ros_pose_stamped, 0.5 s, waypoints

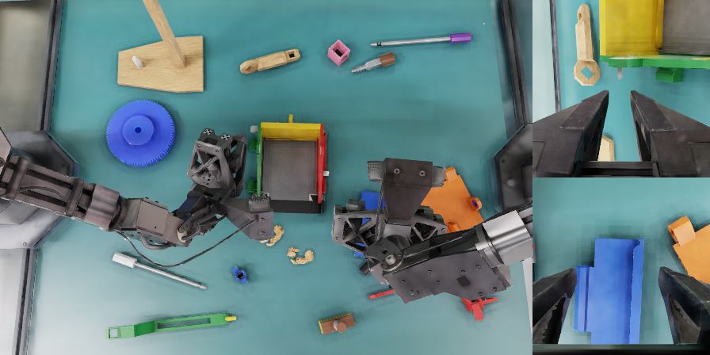R -42 -151 69, 52 -5 -85, -11 -99 -1, 58. L 67 68 64, 77 -41 -49, -53 2 -85, 13. Camera -156 -7 792, 22 4 -97, 0 -100 -5
right_pose: {position: {x: -0.0421, y: -0.1512, z: 0.0694}, orientation: {x: 0.960, y: -0.052, z: 0.273, w: 0.011}}
right_gripper: {position: 0.0578}
left_pose: {position: {x: 0.0669, y: 0.0682, z: 0.0643}, orientation: {x: -0.527, y: 0.684, z: -0.459, w: 0.209}}
left_gripper: {position: 0.0132}

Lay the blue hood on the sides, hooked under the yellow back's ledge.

right_pose: {position: {x: -0.0488, y: -0.1487, z: 0.0635}, orientation: {x: 0.965, y: -0.077, z: 0.251, w: 0.023}}
right_gripper: {position: 0.0583}
left_pose: {position: {x: 0.0670, y: 0.0682, z: 0.0642}, orientation: {x: -0.527, y: 0.684, z: -0.459, w: 0.210}}
left_gripper: {position: 0.0134}
